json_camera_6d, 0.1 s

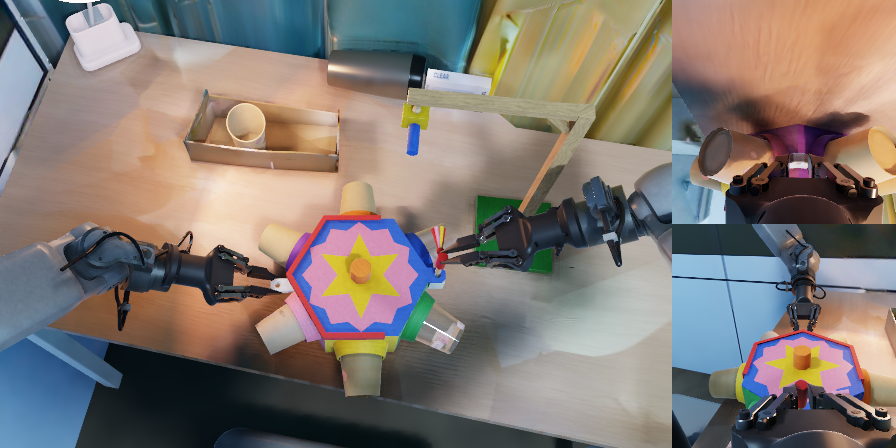R 161 48 982, -87 27 42, -8 -91 41, 14. L -96 100 1092, 87 21 46, 0 -91 41, 22. Camera 1089, 0 -41 -91
{"right": {"position": [0.161, 0.048, 0.982], "rotation": [-0.491, -0.317, -0.812, -0.085, -0.910, 0.407], "gripper": 0.014}, "left": {"position": [-0.096, 0.100, 1.092], "rotation": [-0.501, 0.359, 0.788, -0.002, -0.911, 0.413], "gripper": 0.022}}

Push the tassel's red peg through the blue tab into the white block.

{"right": {"position": [0.160, 0.051, 0.987], "rotation": [-0.495, -0.299, -0.816, -0.076, -0.921, 0.383], "gripper": 0.000}, "left": {"position": [-0.096, 0.100, 1.092], "rotation": [-0.500, 0.358, 0.788, 0.000, -0.910, 0.414], "gripper": 0.000}}
